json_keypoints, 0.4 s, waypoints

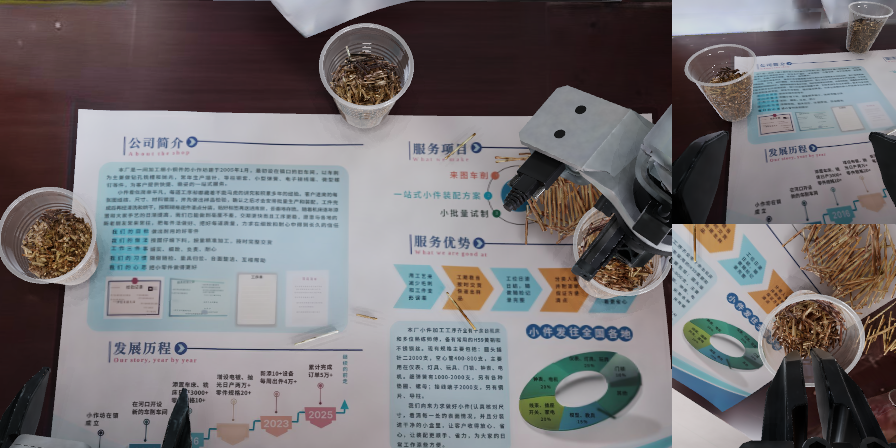R 258 -188 80, -2 -1 -100, 78 -63 -1, 6. L 158 138 82, 92 -15 -35, -16 -99 1, 81. Camera 77 -2 742, 28 0 -96, 1 -100 0
{"right": {"points": [260.5, -186.2, 199.9, 247.5, -179.4, 80.0, 268.0, -195.9, 79.8]}, "left": {"points": [47.7, 155.8, 124.1, 150.5, 87.8, 81.8, 166.5, 187.9, 81.3]}}

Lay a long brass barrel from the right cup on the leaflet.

{"right": {"points": [259.7, -186.8, 172.4, 246.2, -179.8, 52.6, 267.9, -197.3, 52.3]}, "left": {"points": [47.7, 155.8, 124.1, 150.4, 87.8, 81.7, 166.4, 188.0, 81.2]}}
